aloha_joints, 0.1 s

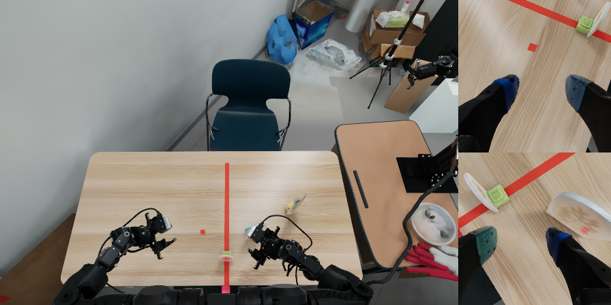R joints 14 66 -54 113 48 11 -30, 213 -115 147, 29 51 -81, 83 -55 -5, 45. L joints -23 -79 51 98 -47 -43 10, 249 180 190, 25 -64 -73, -93 -38 1, 45. Camera 1 -19 1253, 48 -1 -88, -2 -100 0
[-0.408, -1.376, 0.896, 1.704, -0.823, -0.745, 0.183, 0.49, 0.240, 1.159, -0.940, 1.978, 0.831, 0.196, -0.518, 0.49]

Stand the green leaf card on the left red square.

[-0.408, -1.376, 0.896, 1.704, -0.823, -0.745, 0.183, 0.50, 0.138, 1.275, -0.908, 2.009, 0.888, 0.065, -0.353, 0.50]
